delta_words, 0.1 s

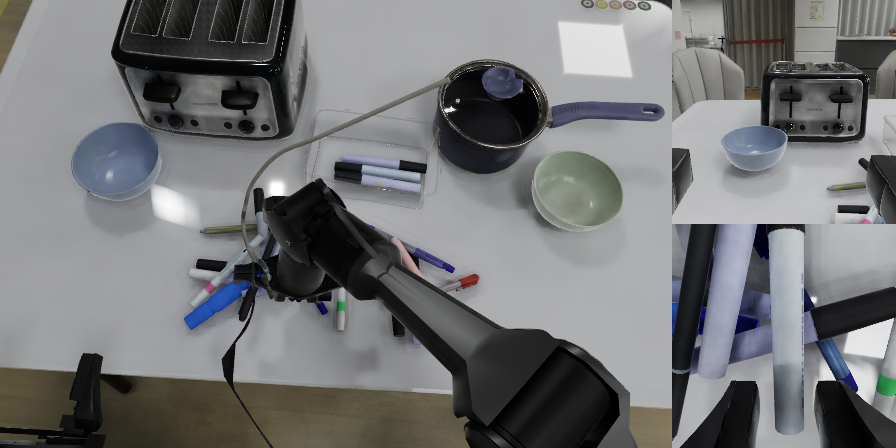R -53 641 195, -13 99 -3, 99 13 2, 26. L -296 499 79, 5 -4 100, 100 5 -5, 88. Camera 692, 0 91 42, 100 0 0

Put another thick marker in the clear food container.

R down 2 tipaway 0 close 26
